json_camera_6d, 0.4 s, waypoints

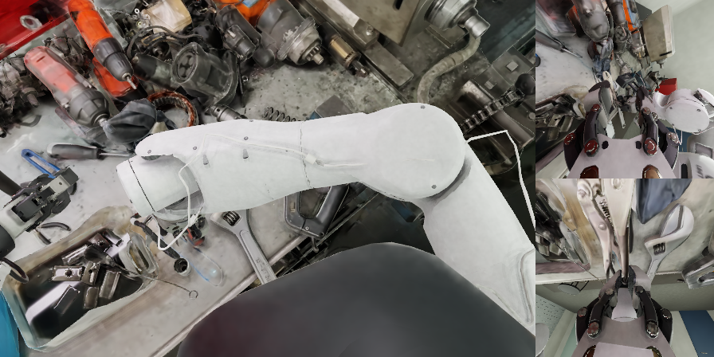R -141 87 855, -3 36 93, 87 -46 20, 11. L -301 6 700, 45 -58 68, 62 -35 -70, 41. Camera 941, 0 -33 -94
{"right": {"position": [-0.141, 0.087, 0.855], "rotation": [-0.501, -0.812, 0.300, 0.865, -0.459, 0.201], "gripper": 0.011}, "left": {"position": [-0.301, 0.006, 0.700], "rotation": [-0.643, -0.738, -0.204, 0.620, -0.346, -0.704], "gripper": 0.041}}

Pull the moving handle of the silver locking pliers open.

{"right": {"position": [-0.120, 0.066, 0.818], "rotation": [-0.500, -0.818, 0.284, 0.866, -0.459, 0.199], "gripper": 0.000}, "left": {"position": [-0.283, 0.014, 0.703], "rotation": [-0.686, -0.723, -0.079, 0.472, -0.360, -0.804], "gripper": 0.040}}
